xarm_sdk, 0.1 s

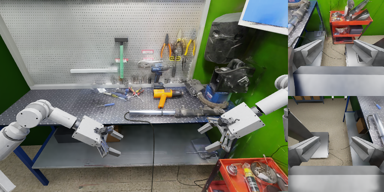R 461 -242 218, 2 67 -74, 100 -2 1, 74. L 492 105 144, 1 -76 -65, -100 -1 0, 74. Base. Camera 103 -1 681, 83 0 -56, 0 -100 0
right.set_servo_cartesian([460.6, -242.1, 218.3, 179.5, -42.4, 89.2])
right.set_gripper_position(850)
left.set_servo_cartesian([491.8, 105.3, 143.9, -179.9, -49.4, -89.7])
left.set_gripper_position(850)
base.move(0.0, 0.0, 0.0)

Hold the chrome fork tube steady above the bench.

right.set_servo_cartesian([460.7, -241.9, 218.4, 179.4, -42.4, 89.3])
left.set_servo_cartesian([491.9, 105.6, 143.6, -179.9, -49.4, -89.7])
base.move(10.4, -0.9, 0.0)
